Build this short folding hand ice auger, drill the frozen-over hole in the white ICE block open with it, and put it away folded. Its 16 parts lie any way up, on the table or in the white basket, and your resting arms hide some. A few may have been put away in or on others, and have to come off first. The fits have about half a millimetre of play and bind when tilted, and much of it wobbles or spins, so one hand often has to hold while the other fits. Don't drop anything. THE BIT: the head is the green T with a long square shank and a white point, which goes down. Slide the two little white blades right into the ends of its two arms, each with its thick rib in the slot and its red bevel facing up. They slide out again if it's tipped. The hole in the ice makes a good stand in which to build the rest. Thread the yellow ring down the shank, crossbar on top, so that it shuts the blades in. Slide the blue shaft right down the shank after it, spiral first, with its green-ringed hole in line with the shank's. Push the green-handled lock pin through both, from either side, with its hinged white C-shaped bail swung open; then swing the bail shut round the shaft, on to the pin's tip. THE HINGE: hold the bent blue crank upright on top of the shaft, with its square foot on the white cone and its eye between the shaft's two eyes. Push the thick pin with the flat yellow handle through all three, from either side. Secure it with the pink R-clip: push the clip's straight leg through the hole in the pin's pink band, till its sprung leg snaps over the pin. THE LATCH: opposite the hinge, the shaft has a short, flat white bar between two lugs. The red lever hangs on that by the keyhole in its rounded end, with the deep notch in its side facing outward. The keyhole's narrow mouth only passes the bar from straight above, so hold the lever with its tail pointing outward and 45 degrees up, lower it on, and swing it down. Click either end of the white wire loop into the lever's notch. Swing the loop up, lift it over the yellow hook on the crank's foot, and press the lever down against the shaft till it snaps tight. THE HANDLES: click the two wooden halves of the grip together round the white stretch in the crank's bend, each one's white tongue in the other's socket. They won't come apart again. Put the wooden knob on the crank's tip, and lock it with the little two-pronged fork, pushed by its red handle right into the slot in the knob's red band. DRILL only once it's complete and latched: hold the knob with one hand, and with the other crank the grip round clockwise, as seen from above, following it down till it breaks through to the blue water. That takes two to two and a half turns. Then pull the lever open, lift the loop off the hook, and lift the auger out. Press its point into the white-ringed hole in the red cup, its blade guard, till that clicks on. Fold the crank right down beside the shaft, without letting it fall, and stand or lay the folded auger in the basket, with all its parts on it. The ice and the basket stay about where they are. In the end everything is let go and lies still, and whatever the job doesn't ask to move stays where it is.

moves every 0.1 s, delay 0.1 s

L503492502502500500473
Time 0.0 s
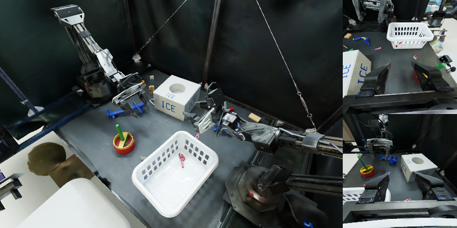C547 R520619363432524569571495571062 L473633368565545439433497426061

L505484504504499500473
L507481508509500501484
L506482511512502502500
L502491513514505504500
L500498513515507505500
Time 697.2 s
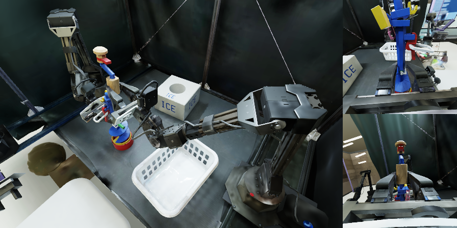C547 R456581352434456561559520578030 L450628353581506442442499419018

R509499512482499514490
R509500512482499514490
R508501512482500514490
R508502511482500514490
R508503510482500514490
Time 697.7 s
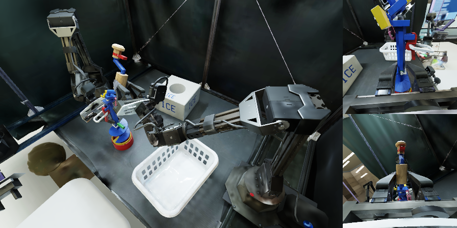C547 R461582357443462573551553568030 L450628353581506442442499419018

R508503510483499514490
R507505510483499513490
R507505509483499513490
R507506509483500514490
R506507509483500514490
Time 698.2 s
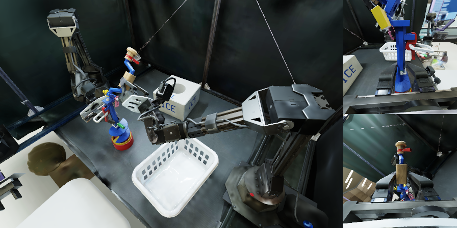C547 R465585362450472582537578550029 L450628353581506442442499419018

R506507509483499514490
R506509509482499513490
R506509508483500513490
R505510507483500513490
R504511506483500513490
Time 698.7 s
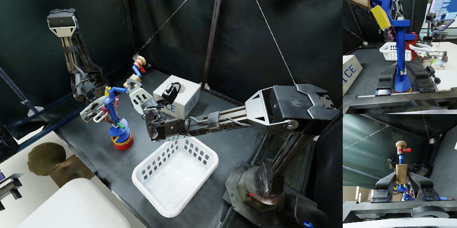C547 R468590366454485588518595526029 L450628353581506442442499419018

R504511506483500514490
R503511505483499514490
R503512505483499513490
R502511504483499513490
R502511503484500513490
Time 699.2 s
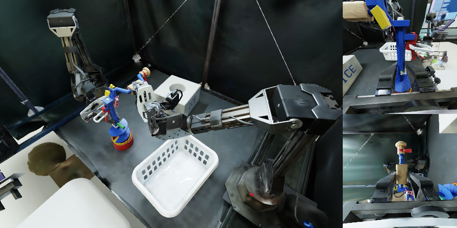C547 R469597369456501590497600498029 L450628353581506442442499419018

R501512502484500513490
R500512501484499513490
R500512502483499513490
R500513500483499513490
R499513499483499513490
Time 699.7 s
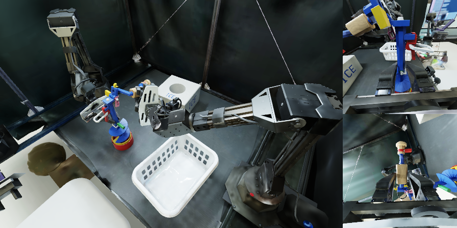C547 R470603369454515588476593471029 L450628353581506442442499419018

R499513498484499513490
R499513497484499512490
R498513496484499512490
R498513496483500513490
R497513495483499513490
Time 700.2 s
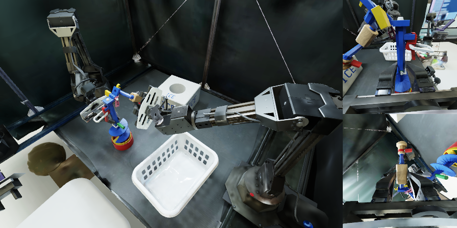C547 R468610368449528581458574448029 L450628353581506442442499419018

R496513494483499513490
R496511493484499512490
R496511493484499512490
R495510492483499513490
R494510491483499513490
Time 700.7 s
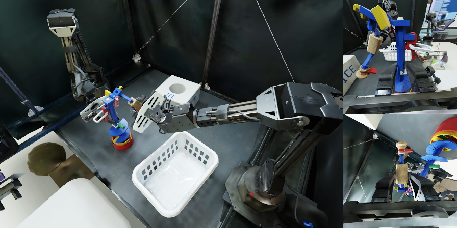C547 R466616365442538572445547431029 L450628353581506442442499419018

R495509492485499511490
R496507492487499510490
R496505493489499508490
R496504494491499507490
R497504494491499507490
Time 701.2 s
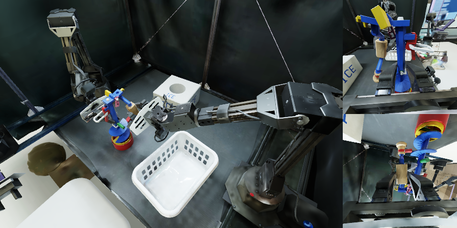C547 R463619361435542563439521423029 L450628353581506442442499419018

R498503495494499505490
R498503496495499504490
R498501496494499504490
R499501497496500503490
hold
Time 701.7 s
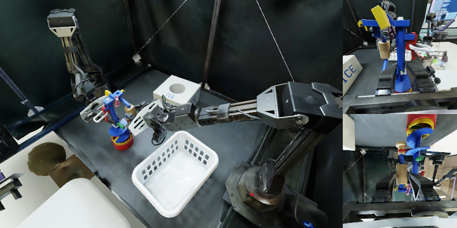C547 R462620360431543558438508422029 L450628353581506442442499419018

hold
hold
hold
hold
hold
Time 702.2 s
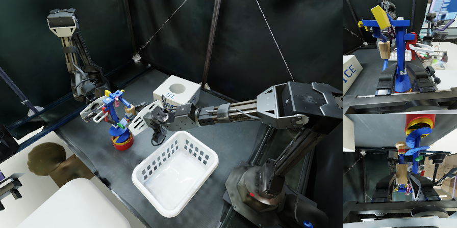C547 R462621359431543558438506422029 L450628353581506442442499419018

hold
hold
hold
hold
hold
hold
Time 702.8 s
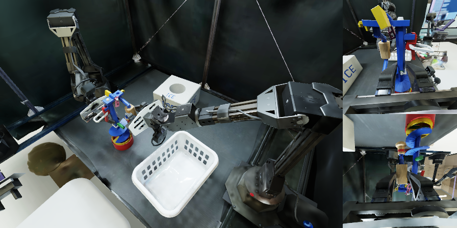C547 R462621359431543558438507422029 L450628353581506442442499419018

hold
hold
hold
hold
hold
hold
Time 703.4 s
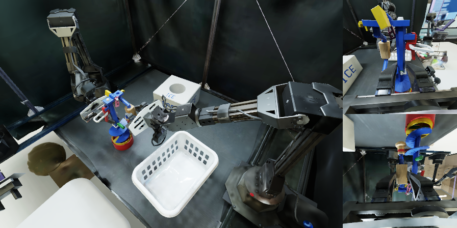C547 R462621359431543558438507422029 L450628353581506442442499419018

hold
hold
hold
hold
hold
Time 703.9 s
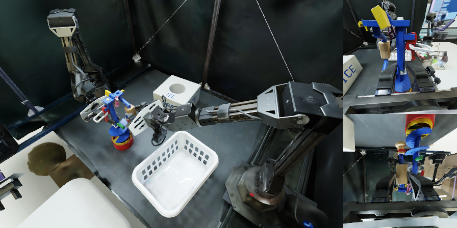C547 R462621359431543558438506422029 L450628353581506442442499419018

hold
hold
hold
hold
hold
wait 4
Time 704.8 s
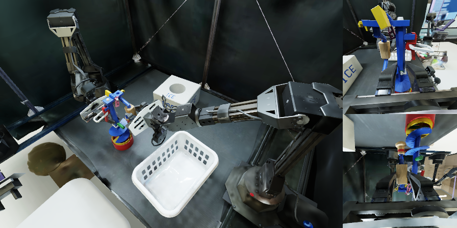C547 R462621359431543558438506422029 L450628353581506442442499419018

hold
hold
hold
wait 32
R500500500500500500518
R501501501500500499518
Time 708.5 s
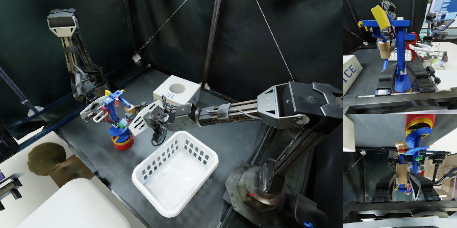C547 R462621359431543558438506422030 L450628353581506442442499419018

R500500500500500500515
hold
hold
hold
hold
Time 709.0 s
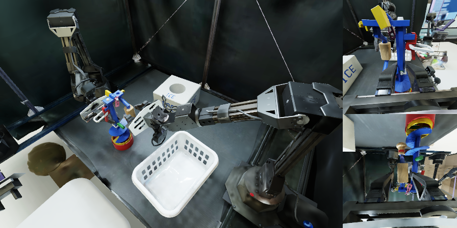C547 R462621359431543558438506422046 L450628353581506442442499419018

hold
hold
hold
hold
hold
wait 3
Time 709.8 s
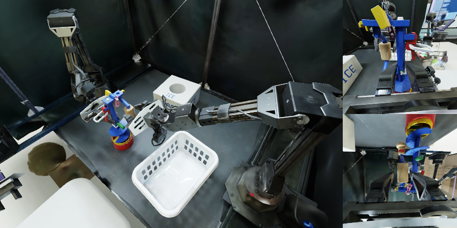C547 R462621359431543558438507422046 L450628353581506442442499419018

hold
hold
hold
hold
hold
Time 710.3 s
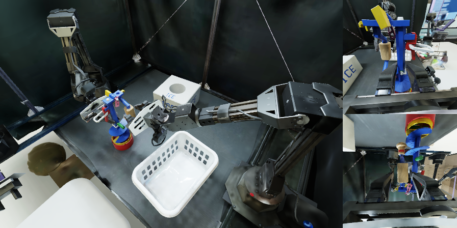C547 R462621359431543558438507422046 L450628353581506442442499419018

hold
hold
hold
hold
hold
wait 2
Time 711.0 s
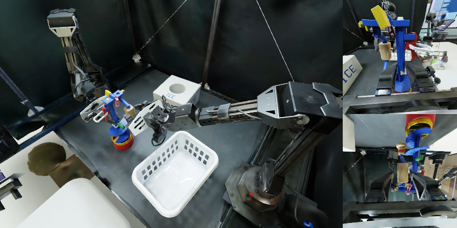C547 R462621359431543558438507422046 L450628353581506442442499419018

hold
hold
hold
hold
hold
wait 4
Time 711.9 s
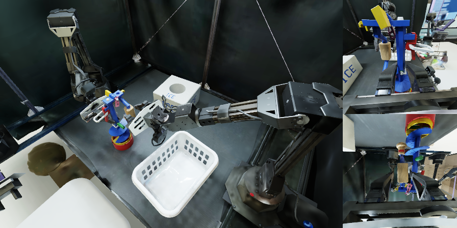C547 R462621359431543558438507422046 L450628353581506442442499419018

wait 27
R506496495
R512493490
R516491486
R516491483
R518490483
R520489485
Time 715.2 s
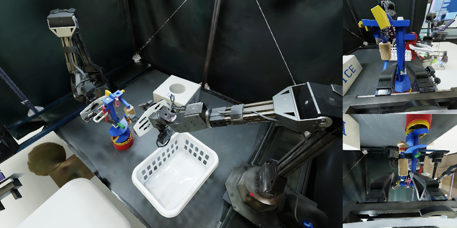C547 R468616356431543559438506422046 L450628353581506442442499419018

R525491500500504499500
R528494514500508499500
R525497518500508499500
R524500526500509499500
R523504530500510499500
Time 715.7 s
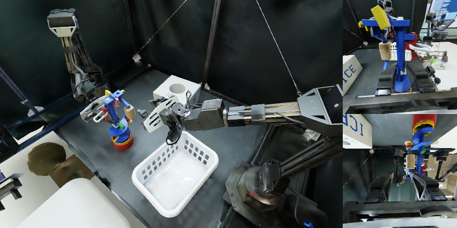C547 R477611357435542563433506426046 L450628353581506442442499419018

R523505533500510499500
R522505535500510499500 L500499500
R523506535500510499500 L501496500
R521506533499509499500 L500495500
R521508534499509498500 L500492500
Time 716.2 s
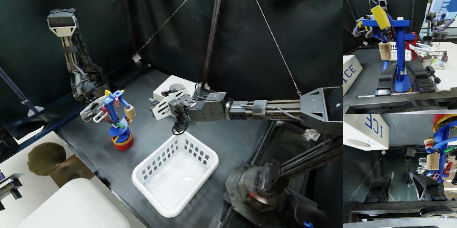C547 R487611371445542572423506437046 L450628353581506442442499419018

R521509534499509498500 L499489499
R521506534500509499500 L500487499
R520504533500508500500 L501483499
R519503530500508500500 L500480498497500498490
R516504526500507500500 L500478497497500498490
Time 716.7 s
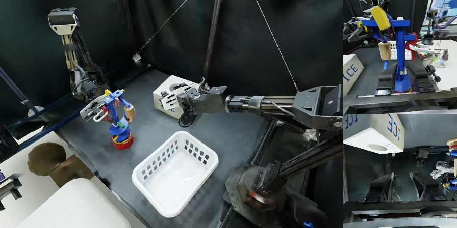C547 R499614386457543579414506449046 L450627354581510442442500419018

R512502522500505500500 L501478497496500497490
R509502518501504499500 L500477495496501497490
R508501516501503499500 L500476495495501497490
R506502513500503500500 L501477495495500497490
R505501511 L501478495495500498490
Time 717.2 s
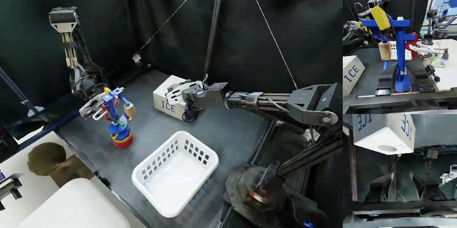C547 R506615393463543582410507456046 L449625354581510442442501419018

R503501510500502500500 L501478495496500497490
R502501509 L501478495496501497490
R503501510500502500500 L500478495496501497490
R503501510 L500478495495500497490
R502500508 L500480495495500497490
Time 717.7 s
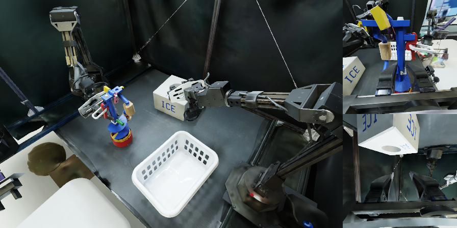C547 R508616396465544583409507458046 L449624354581511442442501419018

R499500505 L501480495495500497490
R498500504 L501480495495501497490
R497500503 L501481495496501497490
R497500503 L500481495496500497490
R497500503 L500486496497500498490
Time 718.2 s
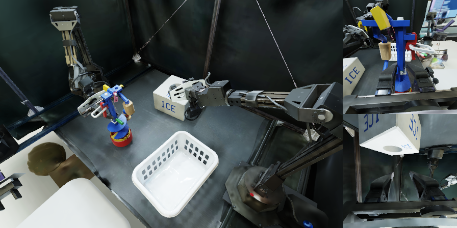C547 R509616397466544583409507459046 L449622354581510442442500419018

R498499503 L501491498
R499500502 L500496499
L500497500
L499499499
L500499500
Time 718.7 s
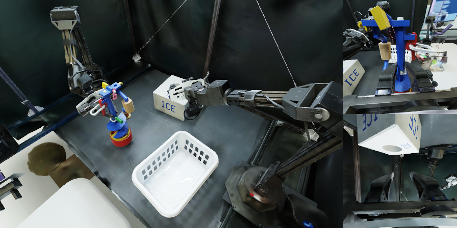C547 R508616398466544583409507459046 L450619353581507442442499419018

hold
hold
hold
hold
hold
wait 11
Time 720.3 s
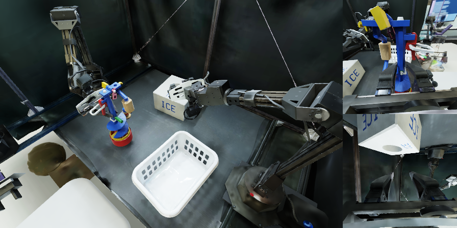C547 R508616398466544583409507459046 L450619353581507442442499419018

hold
hold
hold
hold
hold
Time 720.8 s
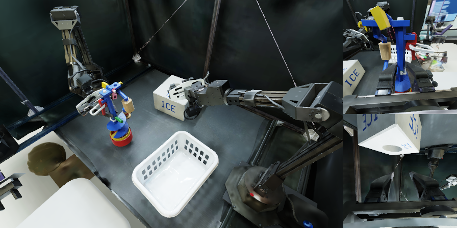C547 R508616398466544583409507459046 L450619353581507442442499419018

hold
hold
hold
hold
hold
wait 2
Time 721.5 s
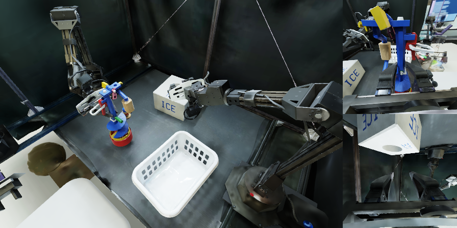C547 R508616398466544583409507459046 L450619353581507442442499419018

hold
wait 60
L501493499
L502487498
L504476496499501500490
L507469495
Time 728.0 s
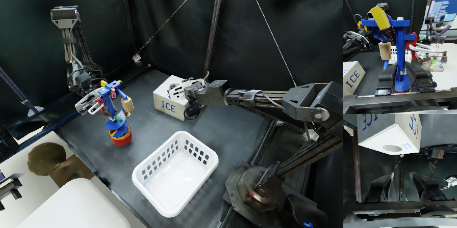C547 R508616398466544583409507459046 L450616352581507441441500419018

L514462492499502501490
L518458488
L527459481499504501490
L533461475499506501490
L536470474499506500490
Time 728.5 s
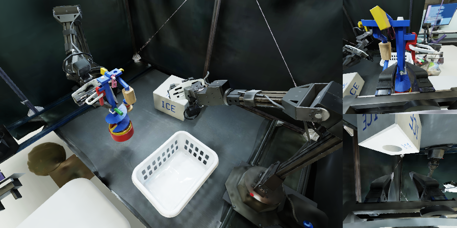C547 R508616398466544583409507459046 L456600347578507437437499422018

L536482474501506500490
L533490473501506500490
L534493474501506500490
L535495474501506500490
L536497475501506501490
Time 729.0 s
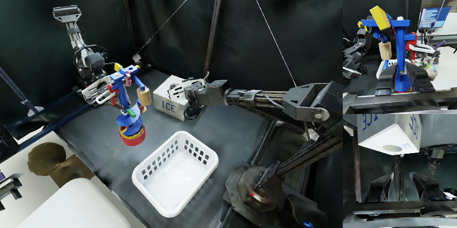C547 R508616398466544583409507459046 L471592336572507430430499428018

L537497475501506500490
L537497476501506500490
L537498477501506500490
L538499478501505499490
L538499477501505498490
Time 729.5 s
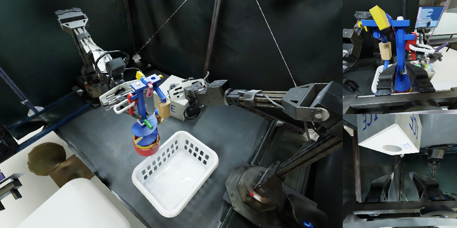C547 R508616398466544583409507459046 L486592325564509424424497435018

L535498479501505498490
L535498479501506498490
L536498478501506498490
L532499482502504497490
L529506484501503497490
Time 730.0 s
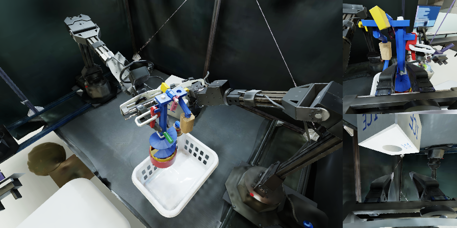C547 R508616398466544583409507459046 L501594316558509419419497442018

L526514483500504498490
L519511488
L513516494
L509521497
L507517499497500501490
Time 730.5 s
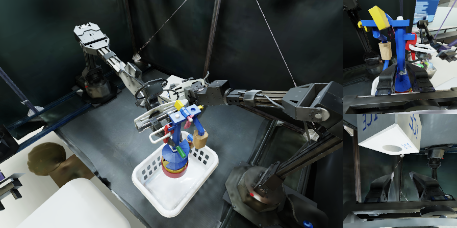C547 R508616398466544583409507459046 L509603310554510416416502446018

L505521501497499502490
L504525503498499502490
L504523503497499502490
L504520504497499502490
L503515504497498502490
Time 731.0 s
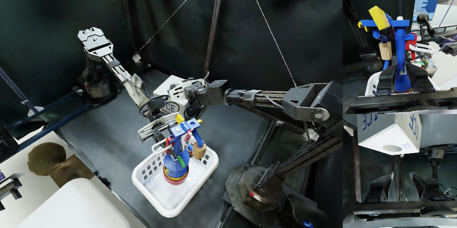C547 R508616398466544583409507459046 L509614309553510416415501447018

L504514504498498502490
L503511503498498502490
L503509503
L502507503
L502506503
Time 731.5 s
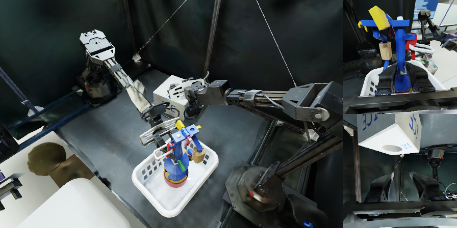C547 R508616398466544583409507459046 L510620309553510416415501447018

L502506502
L502507503
L502504503
L502502503
L502499503
